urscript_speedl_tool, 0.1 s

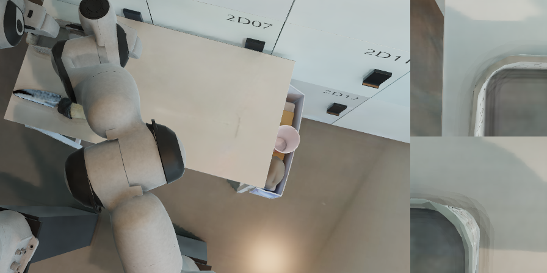R -282 1285 459, -9 100 -2, 97 9 -23, 3. L -513 1298 522, 5 100 -4, 97 -6 -25, 4. Camera 1346, 0 99 16, 100 0 0

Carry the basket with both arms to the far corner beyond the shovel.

speedl(in_tool([0.001, 0.001, -0.003, 0.00, 0.00, 0.00]), a=5) # right
rq_move(255) # right
speedl(in_tool([0.000, 0.000, 0.000, 0.00, 0.00, 0.00]), a=5) # left
rq_move(255) # left
